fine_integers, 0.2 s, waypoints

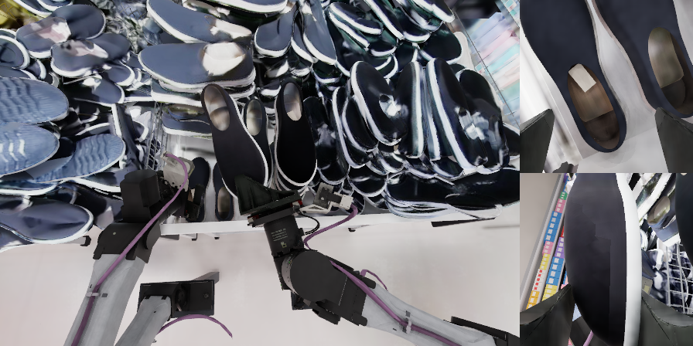R 241 5 375, 97 24 4, 10 -26 -96, 42. L 278 177 145, 63 -29 -72, -40 -92 3, 79. Camera 109 -5 764, 35 -4 -94, -5 -100 3
24090,485,37497,-14534,8363,-12515,4156,27832,17704,14460,27076,-5477,10789,7900

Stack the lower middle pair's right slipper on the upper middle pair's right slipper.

25633,-648,36678,-12692,11104,-13080,2743,29813,20580,9895,30344,-1950,9168,7990
